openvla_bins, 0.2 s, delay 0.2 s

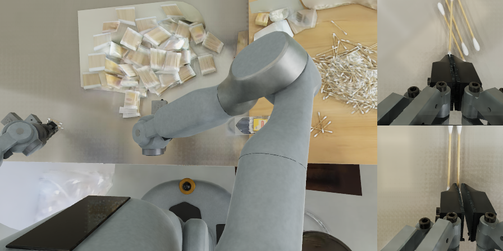R -46 19 928, 17 1 99, 99 0 -17, 6. L -547 19 1011, -15 -6 99, 68 -73 5, 4. Camera 850, -17 -23 -96

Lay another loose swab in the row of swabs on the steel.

126 124 114 128 128 128 19 126 126 114 127 128 128 1
